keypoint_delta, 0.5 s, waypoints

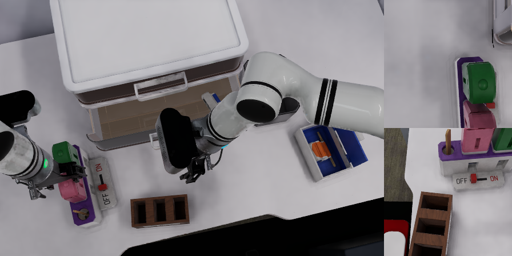R -18 811 165, -34 94 -9, -24 0 97, 57. L -249 785 121, 0 100 -1, 96 0 28, 45. Camera 978, 0 96 28, 100 0 0

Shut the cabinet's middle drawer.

R491499531501499496499499505 L500500500504500501496500499
